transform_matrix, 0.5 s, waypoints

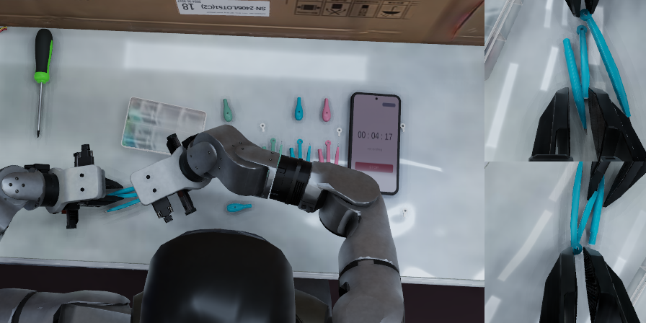R 185 125 30, -22 58 -79, 87 48 11, 7. L 179 192 11, 9 -71 -70, -99 -13 1, 13. Camera 74 -10 900, 18 1 -98, 4 -100 0
right matrix: -0.436 0.873 -0.218 0.185 0.663 0.476 0.578 0.125 0.608 0.107 -0.786 0.030; gripper: 0.007
left matrix: 0.095 -0.992 0.086 0.179 -0.694 -0.128 -0.709 0.192 0.714 0.008 -0.700 0.011; gripper: 0.013

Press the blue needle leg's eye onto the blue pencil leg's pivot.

right matrix: -0.412 0.889 -0.200 0.186 0.687 0.447 0.573 0.123 0.599 0.099 -0.795 0.026; gripper: 0.000
left matrix: 0.108 -0.991 0.082 0.177 -0.698 -0.135 -0.703 0.192 0.708 0.019 -0.706 0.009; gripper: 0.000
